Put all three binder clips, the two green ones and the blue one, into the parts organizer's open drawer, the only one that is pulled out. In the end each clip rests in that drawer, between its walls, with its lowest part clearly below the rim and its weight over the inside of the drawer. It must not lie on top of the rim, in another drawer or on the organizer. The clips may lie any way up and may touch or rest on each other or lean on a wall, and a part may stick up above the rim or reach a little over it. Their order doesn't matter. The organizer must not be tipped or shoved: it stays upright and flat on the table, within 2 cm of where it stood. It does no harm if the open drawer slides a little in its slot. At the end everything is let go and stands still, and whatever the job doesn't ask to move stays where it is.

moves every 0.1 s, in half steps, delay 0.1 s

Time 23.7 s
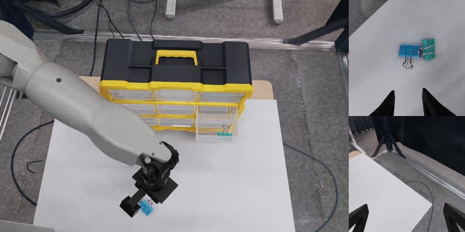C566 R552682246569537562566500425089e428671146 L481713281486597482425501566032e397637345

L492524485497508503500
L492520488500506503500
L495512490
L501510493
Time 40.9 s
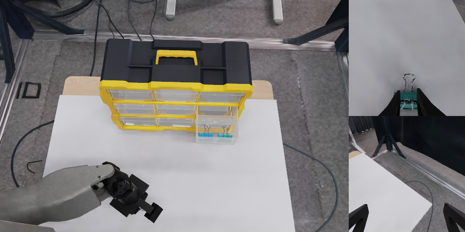C566 R552682246569537562566500425089e428671146 L472731277523596485443500418019e359675246

L497502503500500500482
L499478502
L497456500
L500440503
L502438507
L502440504e504502501
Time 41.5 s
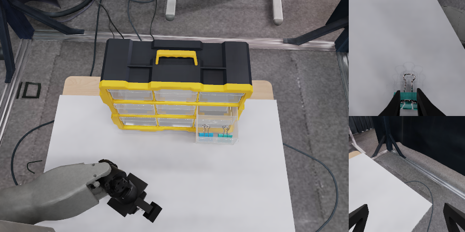C566 R552682246569537562566500425089e428671146 L471724276522596483444499417019e358675246

L503438505e510502498
L506460505
L506484505
L503496505
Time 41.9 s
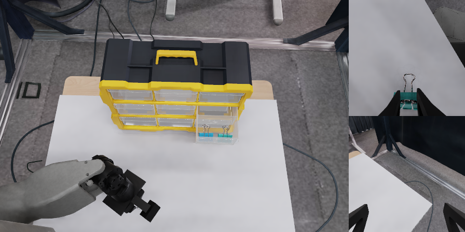C566 R552682246569537562566500425089e428671146 L471715276522596484443500418019e358675247

hold
L502498504
L502498504
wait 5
L524470521506514505490
L550440543513526509490
L578416563522536508490e579514719
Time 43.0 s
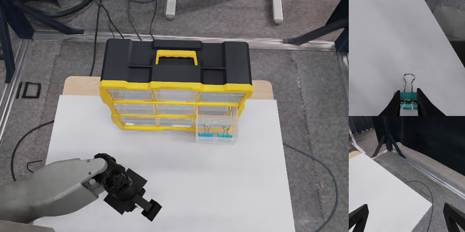C566 R552682246569537562566500425089e428671146 L473712277519597484440498420019e361676251

L580408579526540509490e580456872
L579400586528546513490e599406930
L586388597533554517490e633358959
L569402595531546519490e622358910
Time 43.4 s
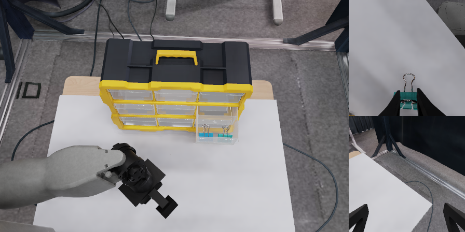C566 R552682246569537562566500425089e428671146 L483703281519598488430504429019e370677274

L578384616537552521490e651320919
L562398616534546521490e635322879
L546412610533540520490e619326842
L557394627539546522490e641298840
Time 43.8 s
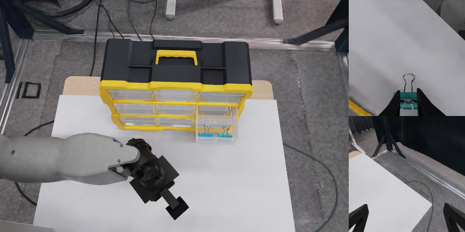C566 R552682246569537562566500425089e428671146 L491696282518598490422508438019e377674294

L546406625536540523490e626306806
L535418619534532521490e609314773
L554404635540540521490e628302761
L544414627536534520490e613312732
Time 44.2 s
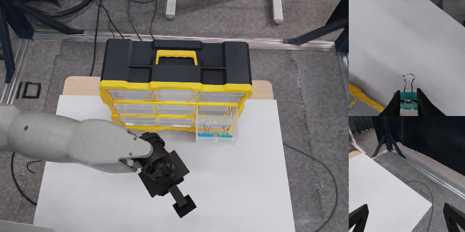C566 R552682246569537562566500425089e428671146 L495691285515599494416510447019e386667312

L537424618533528517490e596324705
L556408629537538518490e612318692
L548418619534532516490e596330668
L564418622535536514490e603336650
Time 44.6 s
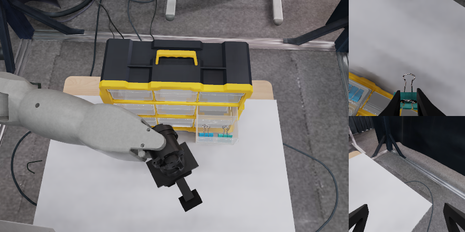C566 R552682246569537562566500425089e428671146 L500686291512599499411511456019e394657326

L577420626538542511490e607340633
L569430611532534509490e590352616
L574434607530536507490e589358602
L588442609532538506490e591368585
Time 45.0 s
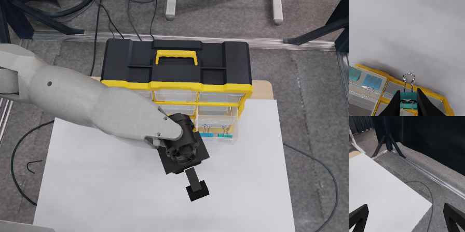C566 R552682246569537562566500425089e428671146 L505681298509599507406511467019e403646337

L598450607531540503490e590378571
L600458598530538502490e584388558
L586466581524532499490e572402548
L576474567520528498490e560418538
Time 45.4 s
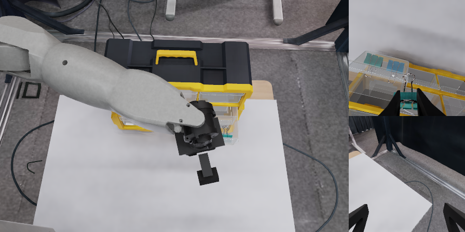C566 R552682246569537562566500425089e428671146 L514677309509598517402512483019e412633345

L565482550514522499490e549434526
L548490536511516499490e537452515
L529494522507510498490
L515502510503506500490
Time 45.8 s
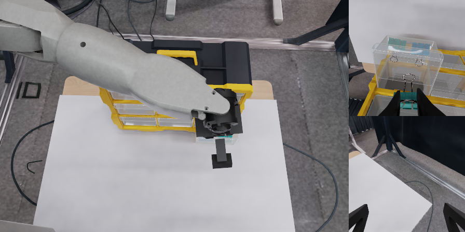C566 R552682246569537562566500425089e428671146 L525674319513596525401514497019e420622350

L504510501
L503514500e509478508
L503516500502504501490e508474509
L504510508
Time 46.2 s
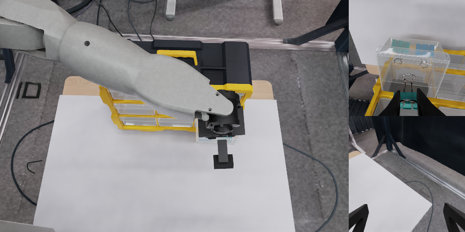C566 R552682246569537562566500425089e428671146 L526676318513596524401513500019e421621350

L509504511
L506508505
L502506501
L500504500e500488506
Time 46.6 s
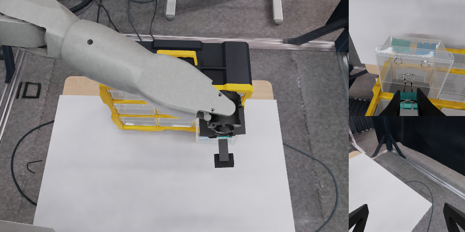C566 R552682246569537562566500425089e428671146 L527677320513596525401513500019e422619351

L498504499e500488506
hold
hold
hold
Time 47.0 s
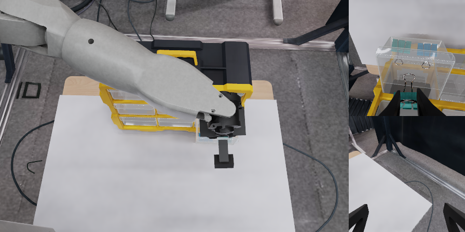C566 R552682246569537562566500425089e428671146 L528677319514596526401514501019e422618351

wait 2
L499512502488504505506
L499522504478506510500
L501524508484502507500
L499532502490502505500
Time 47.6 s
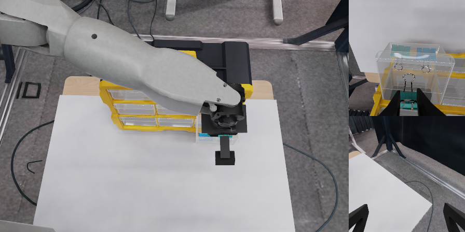C566 R552682246569537562566500425089e428671146 L528679320510598517401510502019e422619351

L495536496492502506500
L498532496492502506500e507500498
L501524498493500505500e508496499
L501516498495502506500
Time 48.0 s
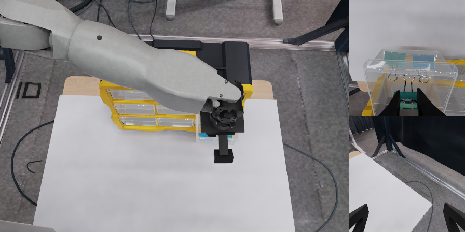C566 R552682246569537562566500425089e428671146 L527686320506599511400506502019e422621350

L507508501493502505500
L506510500493502505500
L504514498492500506500
L503514497495500506500
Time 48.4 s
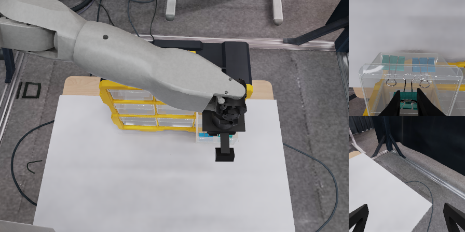C566 R552682246569537562566500425089e428671146 L528688321503600507400502502019e424621350

L503508497497502503514e510494501
L501502496499502502509e506492502
L500500497499502502505
L506496500
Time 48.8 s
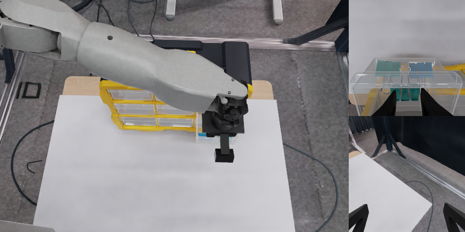C566 R552682246569537562566500425089e428671146 L527691321499600505400499502029e425621349

L504496498
hold
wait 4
L500480494
L499458492
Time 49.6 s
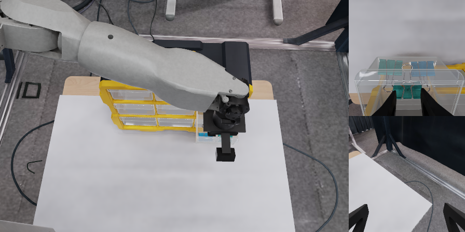C566 R552682246569537562566500425089e428671146 L528690321499600504400499502029e425620349

L501446483
L502446476
L500452466
L497458458e516466509
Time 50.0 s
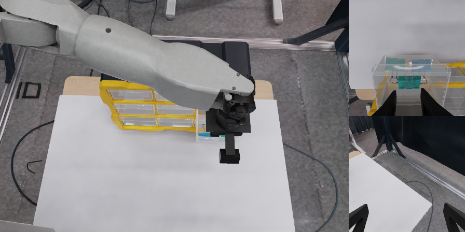C566 R552682246569537562566500425089e428671146 L528680316500600504400500503029e427617350

L498476472e512472508
L504484493
L506494502
L499504504
